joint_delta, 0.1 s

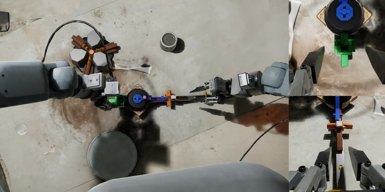R joints -13 44 -93 60 47 38 -26, 331 -184 56, 7 77 -63, 100 -9 0, 28. L joints -14 -59 109 -84 -50 5 15, 357 81 89, -3 -43 -90, -100 9 -1, 61. Camera 117 19 1204, 20 -3 -98, -14 -99 0

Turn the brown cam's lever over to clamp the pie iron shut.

R500500501500500500500501 L506500502510503493502501
